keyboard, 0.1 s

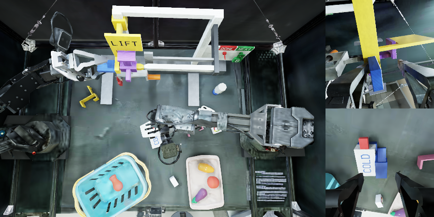R 24 770 20, 4 97 -22, 97 2 26, 51. L -139 508 193, 97 -18 17, -17 -98 -6, 48. Camera 899, 3 99 14, 100 -3 0

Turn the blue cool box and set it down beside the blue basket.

L> f5 j1 x1
